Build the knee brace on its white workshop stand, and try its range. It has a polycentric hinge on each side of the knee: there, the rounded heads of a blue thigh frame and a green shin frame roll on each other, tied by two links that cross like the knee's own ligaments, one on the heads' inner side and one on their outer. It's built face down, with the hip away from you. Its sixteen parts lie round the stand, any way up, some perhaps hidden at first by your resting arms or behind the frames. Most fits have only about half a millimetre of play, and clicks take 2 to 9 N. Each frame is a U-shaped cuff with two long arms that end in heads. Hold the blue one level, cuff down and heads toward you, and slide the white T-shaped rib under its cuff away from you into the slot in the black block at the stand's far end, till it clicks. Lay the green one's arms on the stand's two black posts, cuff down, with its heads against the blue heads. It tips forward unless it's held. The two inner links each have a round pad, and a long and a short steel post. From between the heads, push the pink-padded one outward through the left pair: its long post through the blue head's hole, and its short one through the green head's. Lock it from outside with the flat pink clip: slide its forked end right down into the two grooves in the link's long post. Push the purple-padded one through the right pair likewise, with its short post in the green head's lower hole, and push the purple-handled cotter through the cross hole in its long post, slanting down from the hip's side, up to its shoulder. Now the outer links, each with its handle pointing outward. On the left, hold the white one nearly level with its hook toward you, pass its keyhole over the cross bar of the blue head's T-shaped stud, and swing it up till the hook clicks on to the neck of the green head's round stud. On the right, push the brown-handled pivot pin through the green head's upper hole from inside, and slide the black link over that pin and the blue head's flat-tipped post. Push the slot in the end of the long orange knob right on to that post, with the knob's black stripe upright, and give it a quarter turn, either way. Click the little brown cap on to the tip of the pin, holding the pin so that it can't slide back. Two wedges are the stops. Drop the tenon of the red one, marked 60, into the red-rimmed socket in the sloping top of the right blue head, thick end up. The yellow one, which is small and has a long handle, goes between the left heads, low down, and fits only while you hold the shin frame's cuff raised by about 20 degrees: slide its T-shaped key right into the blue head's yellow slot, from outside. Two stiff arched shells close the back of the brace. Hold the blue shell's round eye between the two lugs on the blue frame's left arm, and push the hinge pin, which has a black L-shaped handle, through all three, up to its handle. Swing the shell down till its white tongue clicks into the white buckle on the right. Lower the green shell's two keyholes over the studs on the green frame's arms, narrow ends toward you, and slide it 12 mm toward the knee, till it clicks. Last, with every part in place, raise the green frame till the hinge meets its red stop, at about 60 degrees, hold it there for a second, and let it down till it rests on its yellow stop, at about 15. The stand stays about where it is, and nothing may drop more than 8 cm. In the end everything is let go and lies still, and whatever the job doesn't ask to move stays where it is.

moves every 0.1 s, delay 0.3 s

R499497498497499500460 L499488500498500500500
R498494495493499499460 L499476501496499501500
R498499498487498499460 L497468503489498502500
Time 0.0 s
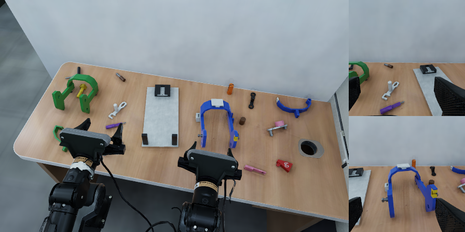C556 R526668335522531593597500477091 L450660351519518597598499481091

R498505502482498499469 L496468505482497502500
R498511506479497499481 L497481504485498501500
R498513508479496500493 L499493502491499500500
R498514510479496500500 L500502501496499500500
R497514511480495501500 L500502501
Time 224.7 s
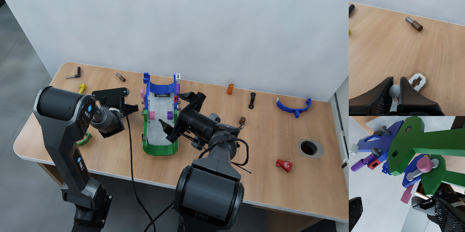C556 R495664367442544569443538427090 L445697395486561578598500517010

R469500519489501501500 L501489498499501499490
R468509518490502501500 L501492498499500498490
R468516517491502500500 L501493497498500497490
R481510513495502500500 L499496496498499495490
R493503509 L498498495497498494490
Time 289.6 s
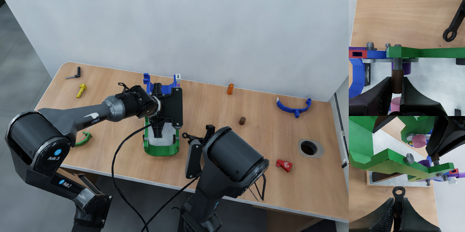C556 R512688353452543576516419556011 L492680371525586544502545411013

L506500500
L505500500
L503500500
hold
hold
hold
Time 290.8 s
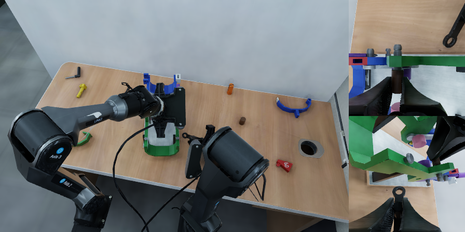C556 R512688353452543576516419556011 L495680372525586544502545411013

hold
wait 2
R509495500497506504490
R518491500495513507490
R531493505496517502490
R540498510497517495490
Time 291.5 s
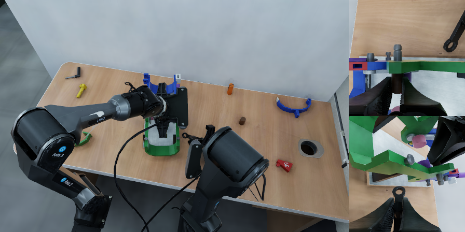C556 R512688353452543576516419556011 L496680372525586544502545411013

R535501510498513492490
R541499511498515490490
R545496512498516489490
R541495510499515490490
R543495510499517492490
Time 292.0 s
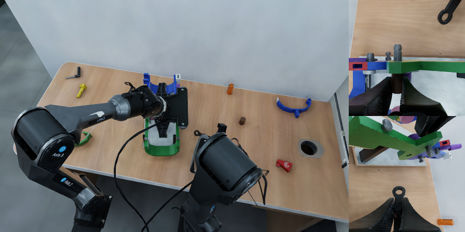C556 R522687355467547582527422556011 L496680372525586544502545411013

R545494509499518493490
R538494508499515494490
R540493507499517496490
R544492506499520497490
R549491505499524498490
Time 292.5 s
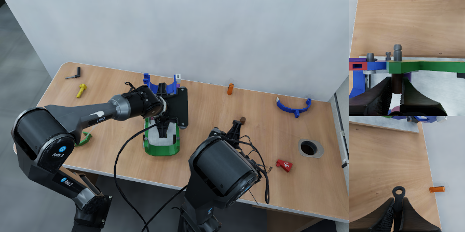C556 R538687358489553584531421553011 L496680372525586544502545411013

R550490503499525499490
R547490500499526500490
R545490498500526501490
R542490496500525503490
R541489494500525503490
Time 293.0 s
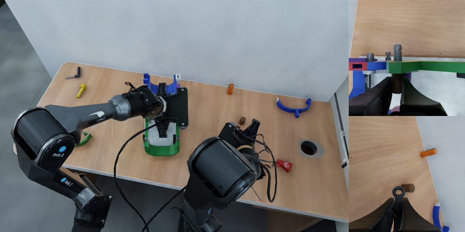C556 R554687359514556582544422546011 L496680372525586544502545411013

R537489493500524504490
R534490491501524506490
R530490490502524507490
R527491490502524508490
R522491490502523509490
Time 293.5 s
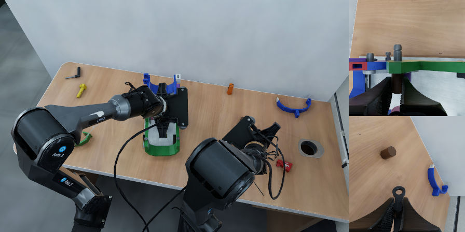C556 R569686356537560571561427530011 L496680372525586544502545411013

R519492490502522509490
R515493491503521510490
R512493491503520511490
R507494493503519512490
R503494494504519513490
